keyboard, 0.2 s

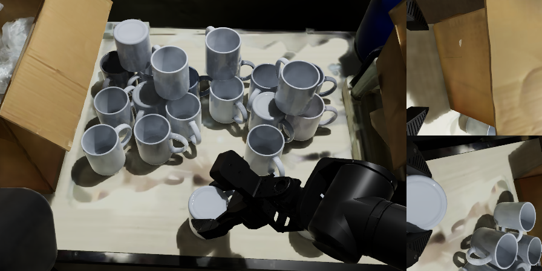R -2 777 327, -58 77 27, 42 0 91, 81. L -535 725 271, 24 58 78, 96 -3 -28, 108. Camera 862, -1 84 54, 100 1 0

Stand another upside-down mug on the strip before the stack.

R> f1 x11
